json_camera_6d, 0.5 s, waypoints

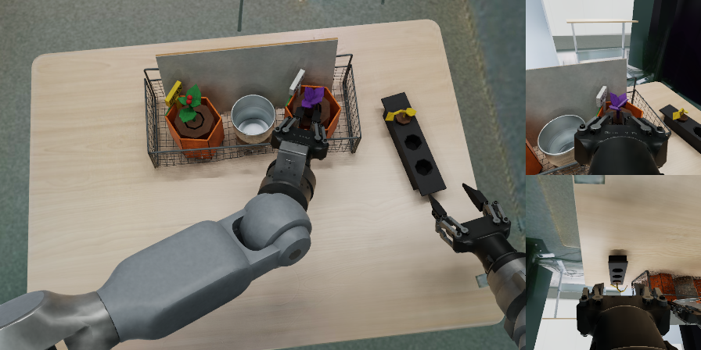R 305 31 1035, -26 -59 77, -95 28 -10, 58. L 81 -117 1081, 22 -65 73, 97 24 -8, 17. Camera 1077, 0 -33 -94
{"right": {"position": [0.305, 0.031, 1.035], "rotation": [0.155, 0.756, 0.635, -0.954, 0.282, -0.102], "gripper": 0.058}, "left": {"position": [0.081, -0.117, 1.081], "rotation": [0.124, -0.719, -0.684, 0.967, 0.243, -0.080], "gripper": 0.017}}

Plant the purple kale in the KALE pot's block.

{"right": {"position": [0.304, 0.031, 1.035], "rotation": [0.161, 0.763, 0.625, -0.954, 0.283, -0.099], "gripper": 0.058}, "left": {"position": [0.067, -0.077, 1.010], "rotation": [0.123, -0.722, -0.681, 0.966, 0.245, -0.084], "gripper": 0.048}}
